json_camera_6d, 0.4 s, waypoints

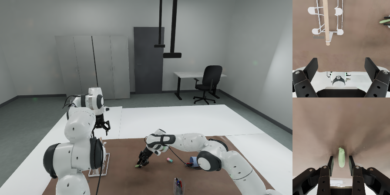R -57 552 1248, -54 83 12, 33 34 -88, 36. L -324 271 1072, 5 97 22, 99 -7 11, 88. Camera 976, 0 -93 -36
{"right": {"position": [-0.057, 0.552, 1.248], "rotation": [0.774, 0.438, 0.458, 0.330, 0.338, -0.881], "gripper": 0.036}, "left": {"position": [-0.324, 0.271, 1.072], "rotation": [-0.120, -0.211, 0.970, 0.992, -0.071, 0.107], "gripper": 0.088}}

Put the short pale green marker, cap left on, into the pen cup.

{"right": {"position": [-0.057, 0.552, 1.247], "rotation": [0.773, 0.438, 0.458, 0.332, 0.335, -0.882], "gripper": 0.033}, "left": {"position": [-0.324, 0.271, 1.072], "rotation": [-0.120, -0.211, 0.970, 0.992, -0.071, 0.107], "gripper": 0.088}}
